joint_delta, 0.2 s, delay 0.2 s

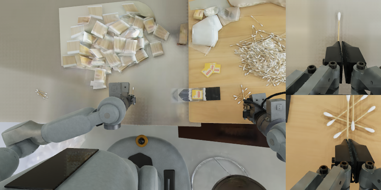R joints -151 13 71 106 76 -14 4, 306 -485 27, 48 5 -88, 10 -99 0, 4. L joints 38 -67 42 -109 -93 20 -86, 350 14 -2, 40 0 -92, 0 -100 0, 6. Camera 156 -196 850, 22 17 -96, 4 -99 -17

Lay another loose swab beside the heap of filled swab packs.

R501530536521486467488497 L500500500500500500500501
